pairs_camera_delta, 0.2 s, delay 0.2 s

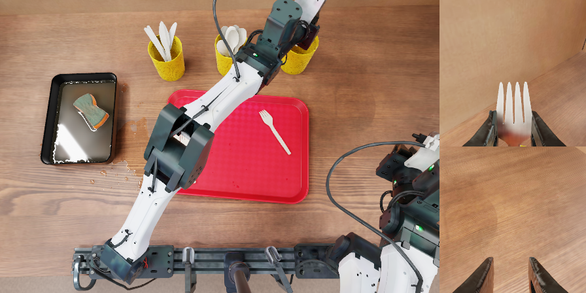R 409 8 651, 39 -58 71, 89 43 -13, 26. L 220 -325 700, 61 -68 41, 78 60 -18, 25. Camera 790, -1 -29 -96

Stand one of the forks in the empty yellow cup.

R: position x=+0 y=+0 z=+0 rotation rx=+0.0 ry=-0.1 rz=+0.0 grip=-1 | L: position x=+3 y=+16 z=+52 rotation rx=-3.6 ry=-2.2 rz=-0.2 grip=-25
